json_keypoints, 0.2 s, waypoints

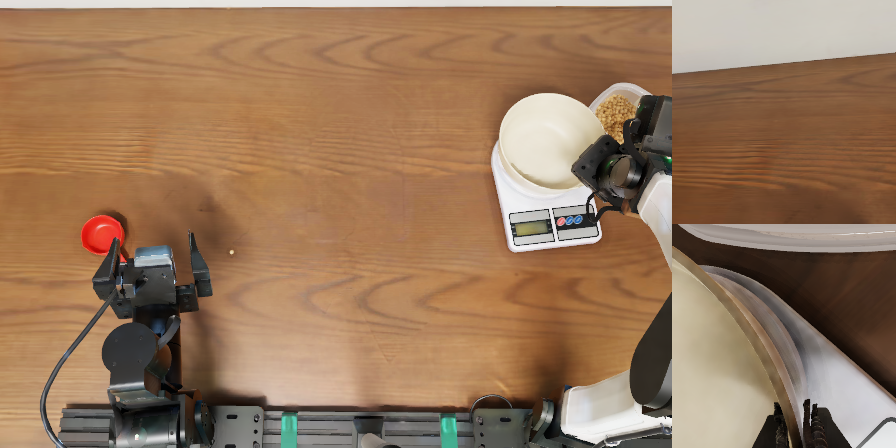R 386 -353 93, 45 -10 -89, -63 -74 -23, 5. L 238 289 177, 97 17 -15, 15 -97 -17, 90. Camera 27 36 894, 32 1 -95, 1 -100 -1
{"right": {"points": [332.4, -340.9, 199.6, 394.1, -344.1, 96.0, 378.3, -362.8, 90.2]}, "left": {"points": [121.3, 268.3, 195.3, 246.2, 235.8, 168.0, 230.0, 342.6, 186.5]}}

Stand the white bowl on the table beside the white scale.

{"right": {"points": [334.4, -330.6, 236.3, 393.9, -336.0, 131.8, 381.3, -350.8, 127.3]}, "left": {"points": [121.3, 268.3, 195.4, 246.2, 235.8, 168.1, 230.0, 342.6, 186.6]}}
